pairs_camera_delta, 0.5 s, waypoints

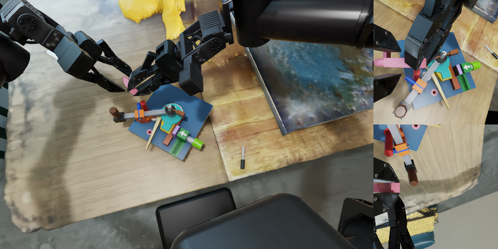R -142 -97 551, -80 39 46, -60 -45 -66, 16. L -174 -120 572, 47 29 83, -65 75 10, 36. Camera 709, 0 -32 -95

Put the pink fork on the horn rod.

R: position x=+0 y=+0 z=+0 rotation rx=-0.1 ry=-0.1 rz=+0.0 grip=-16 | L: position x=+1 y=-22 z=-68 rotation rx=+0.1 ry=+0.2 rz=+0.0 grip=+1
